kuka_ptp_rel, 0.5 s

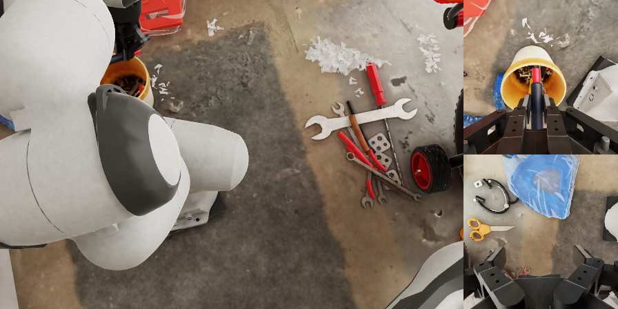R joints -1 -41 1 -154 0 112 45, 326 -211 320, -1 -2 -100, -100 0 1, 85. L joints 56 -34 26 -160 29 111 -8, -12 495 219, -27 -20 -94, 44 -90 6, 16. Camera 16 -5 1072, 10 23 -97, 92 -40 0

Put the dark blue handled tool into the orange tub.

L: PTP_REL {A1 1.02, A2 0.11, A3 0.42, A4 -0.56, A5 0.89, A6 0.65, A7 -0.74}
L: GRIP(0.0)
